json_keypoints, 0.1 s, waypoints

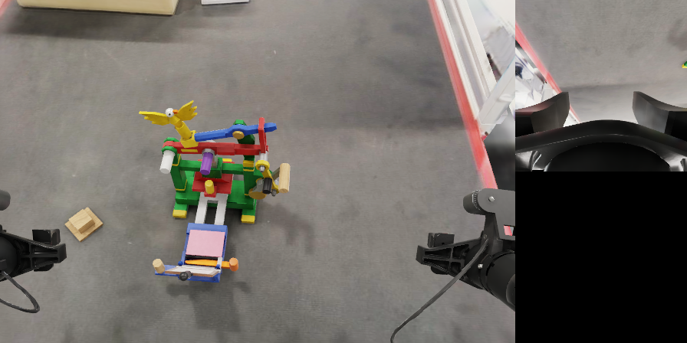R 278 -313 233, 62 -1 -79, 4 100 2, 70. L 280 310 237, 67 3 -75, -3 100 1, 70. Camera 22 -23 795, 56 0 -83, 1 -100 0
{"right": {"points": [203.7, -311.9, 327.1, 275.9, -357.9, 231.7, 279.4, -267.8, 233.5]}, "left": {"points": [199.6, 307.5, 326.0, 278.2, 355.5, 236.8, 281.0, 265.5, 236.2]}}

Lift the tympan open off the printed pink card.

{"done": true}
